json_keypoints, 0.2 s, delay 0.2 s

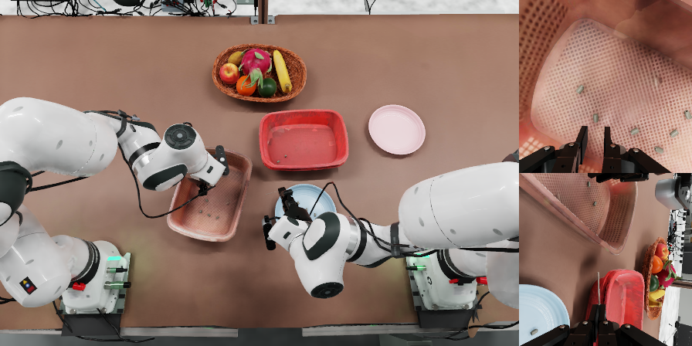R 190 -46 135, 79 22 -58, 56 16 82, 4. L 252 207 37, 0 0 -100, -98 -22 0, 22. Camera -89 23 1049, 35 0 -94, -1 -100 0
{"right": {"points": [95.2, -71.6, 204.4, 182.8, -47.7, 125.1, 196.4, -43.8, 145.0]}, "left": {"points": [251.5, 206.8, 156.9, 231.2, 202.5, 36.8, 272.0, 211.5, 36.9]}}

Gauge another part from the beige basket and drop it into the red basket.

{"right": {"points": [95.2, -71.3, 204.3, 184.0, -47.1, 126.7, 195.2, -43.9, 143.0]}, "left": {"points": [253.7, 203.6, 156.5, 233.9, 199.3, 36.4, 273.9, 208.2, 36.5]}}
